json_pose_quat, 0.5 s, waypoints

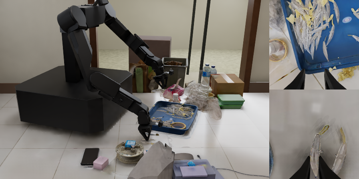R 443 -188 11, 15 2 -99, 13 -99 0, 12. L 419 260 177, 34 -2 -94, -24 -97 -6, 28. Camera 904 -1666 876, -32 88 -34, 94 34 0
{"right": {"position": [0.443, -0.188, 0.011], "rotation": [0.006, -0.995, -0.067, -0.076], "gripper": 0.012}, "left": {"position": [0.419, 0.260, 0.177], "rotation": [0.010, -0.977, 0.126, -0.173], "gripper": 0.028}}

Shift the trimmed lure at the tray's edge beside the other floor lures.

{"right": {"gripper": 0.024}, "left": {"gripper": 0.030}}
